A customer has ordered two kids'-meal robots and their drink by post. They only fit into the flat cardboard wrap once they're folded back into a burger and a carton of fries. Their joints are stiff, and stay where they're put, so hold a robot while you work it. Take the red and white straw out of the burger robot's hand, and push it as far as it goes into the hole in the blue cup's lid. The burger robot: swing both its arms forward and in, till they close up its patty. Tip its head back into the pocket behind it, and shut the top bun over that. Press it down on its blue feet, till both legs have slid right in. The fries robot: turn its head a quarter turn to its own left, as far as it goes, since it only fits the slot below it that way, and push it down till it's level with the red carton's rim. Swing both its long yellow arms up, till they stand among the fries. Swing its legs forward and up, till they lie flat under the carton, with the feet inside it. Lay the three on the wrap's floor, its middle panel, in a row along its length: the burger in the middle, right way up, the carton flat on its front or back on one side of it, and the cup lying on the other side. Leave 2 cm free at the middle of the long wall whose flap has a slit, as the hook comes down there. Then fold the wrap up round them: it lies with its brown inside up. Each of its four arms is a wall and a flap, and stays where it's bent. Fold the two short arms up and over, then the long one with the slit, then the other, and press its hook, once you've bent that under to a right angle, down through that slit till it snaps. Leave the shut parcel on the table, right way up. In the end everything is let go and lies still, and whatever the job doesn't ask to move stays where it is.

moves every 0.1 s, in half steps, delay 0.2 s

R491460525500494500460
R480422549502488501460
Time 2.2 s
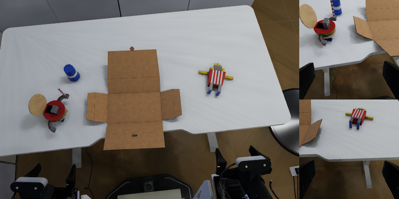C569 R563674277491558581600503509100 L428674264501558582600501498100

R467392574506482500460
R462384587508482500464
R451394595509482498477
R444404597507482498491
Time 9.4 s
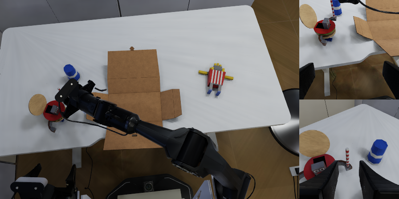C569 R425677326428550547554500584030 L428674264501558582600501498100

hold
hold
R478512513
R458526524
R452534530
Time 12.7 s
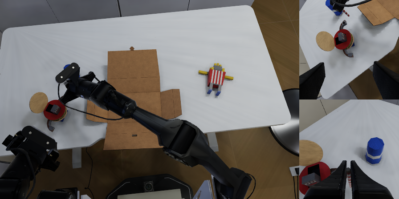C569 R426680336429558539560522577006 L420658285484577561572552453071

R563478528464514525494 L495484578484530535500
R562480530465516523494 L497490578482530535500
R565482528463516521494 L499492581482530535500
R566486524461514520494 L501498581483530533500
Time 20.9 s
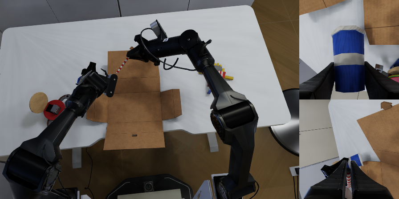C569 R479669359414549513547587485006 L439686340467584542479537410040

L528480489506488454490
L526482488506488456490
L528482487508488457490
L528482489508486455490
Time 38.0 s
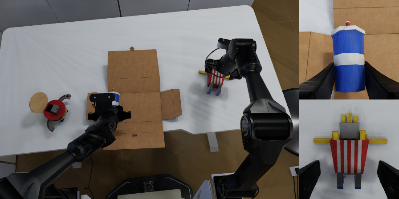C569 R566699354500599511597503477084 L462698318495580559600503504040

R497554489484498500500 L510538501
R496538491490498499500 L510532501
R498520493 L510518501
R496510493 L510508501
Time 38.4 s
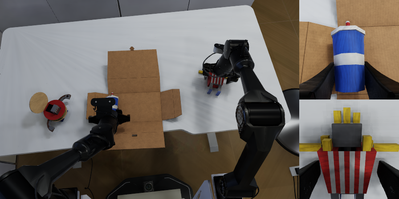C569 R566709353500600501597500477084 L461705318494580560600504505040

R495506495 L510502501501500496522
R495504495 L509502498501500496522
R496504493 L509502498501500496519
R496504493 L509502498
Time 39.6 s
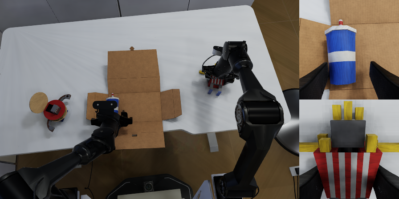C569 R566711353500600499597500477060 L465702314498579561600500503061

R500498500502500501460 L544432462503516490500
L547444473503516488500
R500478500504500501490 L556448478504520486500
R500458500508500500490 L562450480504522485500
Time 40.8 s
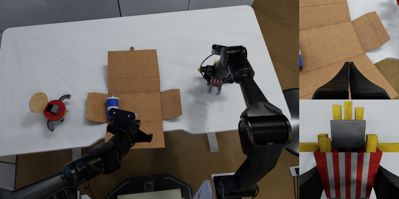C569 R561700349505598517598498480060 L492681300534574558593482469000

R459462491535494495490 L583442477506530477500
R461462491536492497490 L581446477506528479500
R453458489541490501490 L556460484506520485500
R445454487545488504490 L531476492505510491500
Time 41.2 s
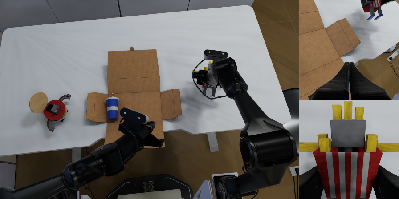C569 R555696345509594532599496484060 L504674296550568554585473455000

R438452485547484509490 L513484499504504495500
R434448484548482513490 L508486502
R434448484547480519490 L508486502
R432446482543480524490 L508486502
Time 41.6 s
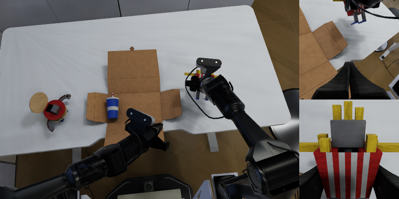C569 R546692341504585553600501492060 L507672295554566552583471452000

R431446479540478528490 L506488502
R431446479537476531490 L504492501
R430446477535476532490 L502494501
R428444474532474534490
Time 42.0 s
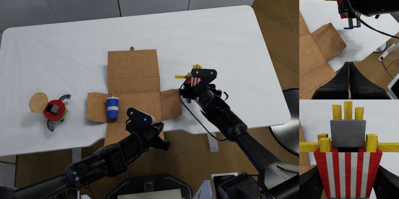C569 R536686336487572568599514504060 L508671295555565553582470451000

R428442474527474537490
R430438475527474538490
R428442468520470539490
R425444463514468541490
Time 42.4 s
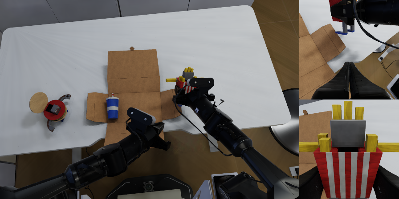C569 R526680332466558574594529520060 L508671295555565553582470451000

R424446459507466541490
R423446456503464540490
R448458471503474526490
R457460476502478523490
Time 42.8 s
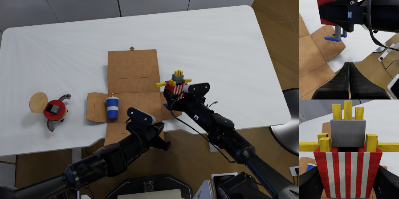C569 R514674325443545569581546537060 L508671295555565553582470451000

R462462479500480523490
R460460479498478522490
R471466486500484516490
R474468489500486515490
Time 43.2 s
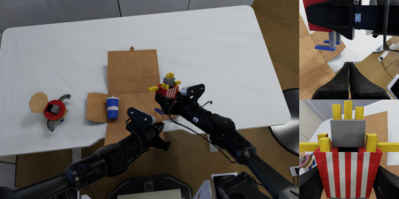C569 R508670321431539560570555545060 L508671295555565553582470451000

R477470494501488513490
R478470496501488513490
R478472496499490510490
R480474497499490510490
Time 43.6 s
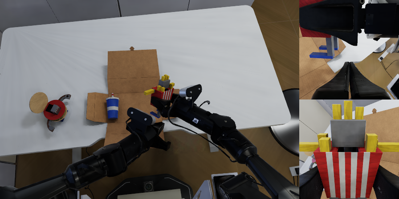C569 R505669319425536555564560548060 L508671295555565553582470451000

R482474499499490510490
R480474497501490511490
R484474500502492509490
R489478503502496507490
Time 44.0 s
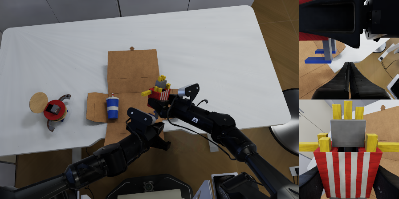C569 R502667317421535550559563550060 L508671295555565553582470451000

R492480506502498507490
R494482507
R496482507
R496482507
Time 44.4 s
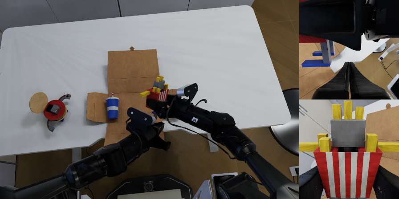C569 R501667316419534548557564551060 L508671295555565553582470451000

R498484508
R498488506
R499494504
hold
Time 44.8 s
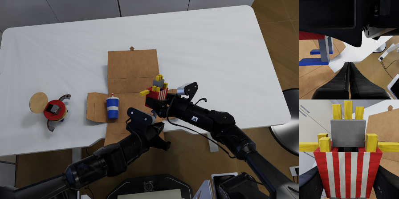C569 R500665317418532548556565552060 L508671295555565553582470451000

hold
hold
hold
L501500519
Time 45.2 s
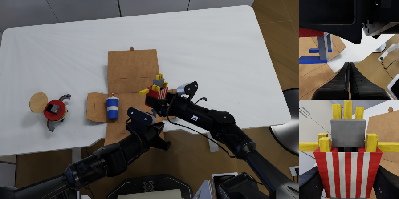C569 R500664317418531548556565552060 L508671295555565553582470451000

L503496536500502500500
L495500540
L488506536
L479512530
L474516528
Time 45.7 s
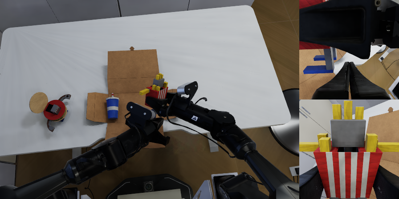C569 R500664317418531548556565552060 L507669300555565552581471450000

L468522525
L464522525
L456522532
L453522535
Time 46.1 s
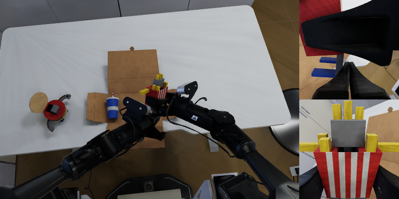C569 R500665317418531548556565552060 L504671303558564551580470448000

L466516526
L479508517
L491496516
L495490519
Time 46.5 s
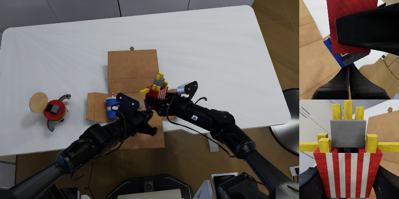C569 R500665317418531549556565552060 L499673306556566550580470449000

L504476530
L512464541
L513470537503496497500
L508482525505496497500
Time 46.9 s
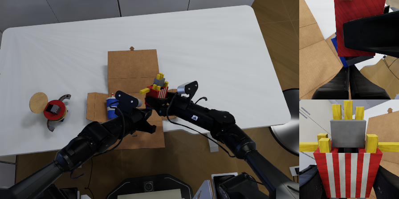C569 R501664318419531549556565552060 L499671308556566550581471449000

R499504496 L503490518505496495500
R499504496 L503490518505496495500
R499504496 L494496498504496495500
R499504498 L485502479504496495500
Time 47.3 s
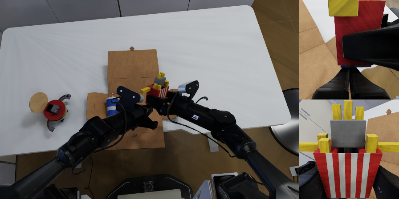C569 R501664318419531549556565552060 L500670309555567550581471449000

R499504498 L469486462504496495500
L455468450
L460470458
L456470457
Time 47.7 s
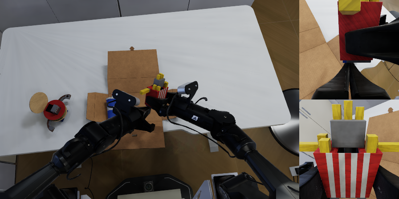C569 R500664317418531548555565552060 L496667306556563553581470450000

L452470454495500505500
L447466452495500505500
L461478467495500505500
R500500500537488477490 L478490483
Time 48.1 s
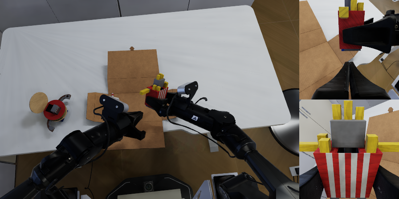C569 R500664317418531548555565552060 L490659299557563553581470449000

R500500500575474454490 L489502493
R501500502602464437490 L495506496
R501500502612462431490 L495504496
R501498502614460432490 L499490504498498501534
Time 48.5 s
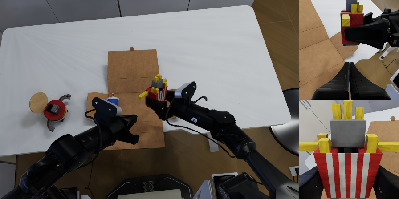C569 R500665317418532548557535574060 L488657297556564552581471449000

R501496504616460432490 L505474512498498501534
R501496504609462436490 L510466517500498500523
R501494504596466445490 L511474522498498501505
R501494504579474455490 L509486519
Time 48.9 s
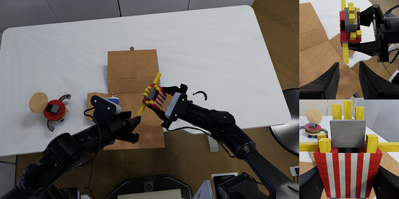C569 R500665317418532548536463586060 L488652298557563553581470449032

R501494504549484472490 L507498512
R501494504525492486490 L506500510
R501494504509498496490 L506500510
R500492506 L506498510
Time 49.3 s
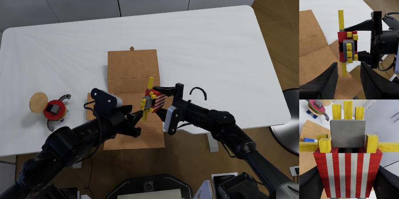C569 R500665316418532548515431571060 L489649300556563553581470450033

R500492506 L508498510
R500492506 L508498510
R500492506 L506500510
R501494504 L504506507
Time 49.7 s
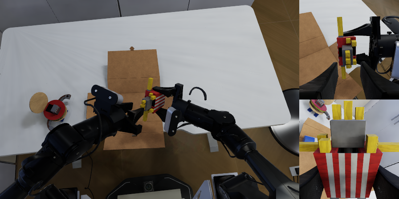C569 R500665317418532548514430570060 L490646302556563553581470450033

R499496502 L503510505
L503512505
L503512505
L503512505
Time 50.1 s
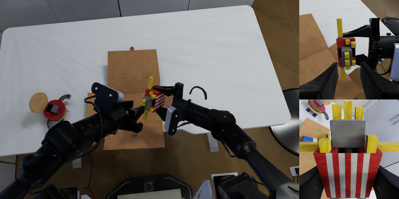C569 R501665317418532548514430570060 L490645302556563553581470450033

L503510503
L502506501
hold
hold
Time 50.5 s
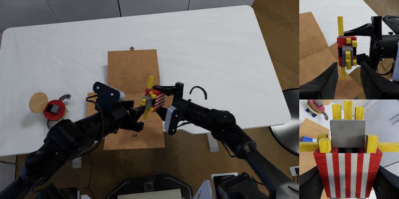C569 R501664317418531549515430570060 L490647303556564553582470450033

hold
L510512509501496504500
L518524517500494506500
L523528523501494504500
L524522525
L520508518
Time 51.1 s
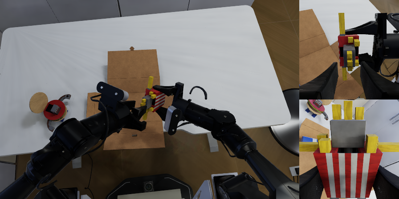C569 R501664317418531549515430570060 L492651305552568552584473453033

L512500509
L507496504505500497466
L506494502505500497466
L506494502503500497481
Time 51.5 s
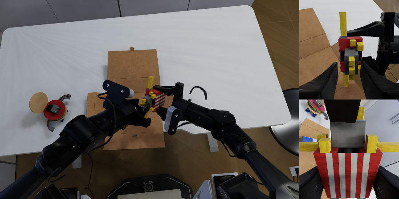C569 R501664317418531549515430570060 L494653307551567553584473453019

L501496502502500499492
L501496502502500499492
L501496502502500499492
L501498502478470473492
L501498502454440448492
L502498501434418430492
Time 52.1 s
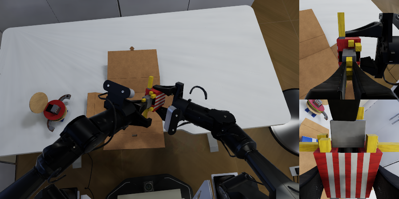C569 R501664317419531549515430570060 L494652307552567553585469456008

L499498502427410424492
L499498502426408422492
L498498501426408422492
L497498503426408424492
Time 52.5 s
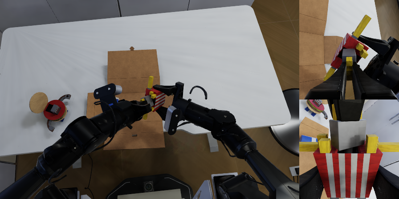C569 R501664317419531549514429569060 L495652306553566554570431516008

L495500503424410423492
L496500501444434445492
L496502499465460468492
L496502499485482488492
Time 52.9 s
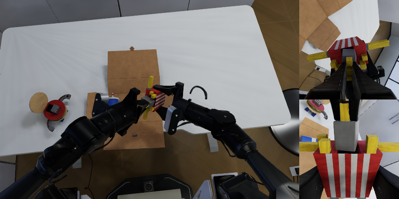C569 R501664317419531549515430570060 L495652306553565554518429568008

L496502499489490493492
L504510507491492495492
L510520515493494496492
L517526521495496496492
